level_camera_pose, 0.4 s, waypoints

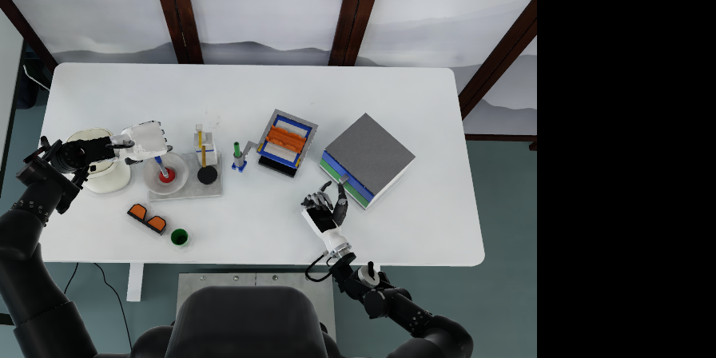R 181 1058 395, 46 -13 88, -72 53 45, 22, tips -55 126 176, -62 173 194, -61 125 142, -81 131 131, -100 135 121. L -277 1020 457, 1 100 0, 92 0 40, 62, tips 43 97 194, 50 184 206, 49 121 147, 71 121 140, 92 120 134. Camera 1165, 1 93 36, 100 -1 0
R545765349546487588428553545022t500500500i500500500m500500500r500500500l500500500 L431755364501600500592500540062t500500500i500500500m500500500r500500500l500500500

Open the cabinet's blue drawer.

R548766348547488587429554546021 L431755364500600500592500540066t500502500
